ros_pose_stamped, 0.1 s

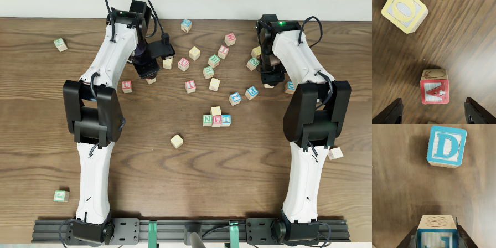R 474 -275 51, 0 -34 -94, -100 4 -1, 29. L 500 143 66, 9 -12 -99, -90 -44 -3, 53. Camera 62 34 787, 32 -2 -95, 0 -100 2
right_pose: {position: {x: 0.4737, y: -0.2750, z: 0.0509}, orientation: {x: 0.683, y: -0.710, z: 0.124, w: 0.119}}
right_gripper: {position: 0.0294}
left_pose: {position: {x: 0.5001, y: 0.1427, z: 0.0658}, orientation: {x: 0.846, y: -0.528, z: 0.069, w: 0.025}}
left_gripper: {position: 0.0534}

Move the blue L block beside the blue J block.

right_pose: {position: {x: 0.4720, y: -0.2817, z: 0.0364}, orientation: {x: 0.676, y: -0.713, z: 0.126, w: 0.136}}
right_gripper: {position: 0.0187}
left_pose: {position: {x: 0.4999, y: 0.1427, z: 0.0657}, orientation: {x: 0.846, y: -0.528, z: 0.069, w: 0.025}}
left_gripper: {position: 0.0543}
